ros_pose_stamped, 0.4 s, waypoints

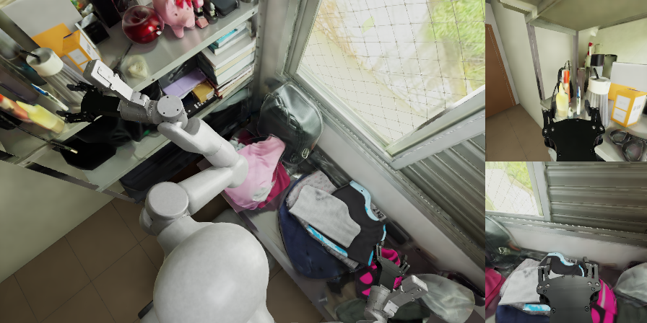R 462 -322 380, 93 25 -29, 27 -96 3, 71. L 2 544 697, -69 72 6, 72 69 1, 66. Camera 119 25 1201, 20 24 -95, 76 -65 0
right_pose: {position: {x: 0.4619, y: -0.3217, z: 0.3798}, orientation: {x: -0.793, y: -0.116, z: -0.593, w: 0.070}}
right_gripper: {position: 0.0706}
left_pose: {position: {x: 0.0023, y: 0.5441, z: 0.6971}, orientation: {x: -0.267, y: -0.630, z: -0.291, w: 0.669}}
left_gripper: {position: 0.0664}

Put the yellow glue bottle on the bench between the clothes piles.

left_pose: {position: {x: -0.0295, y: 0.5436, z: 0.6741}, orientation: {x: -0.270, y: -0.690, z: -0.246, w: 0.625}}
left_gripper: {position: 0.0660}
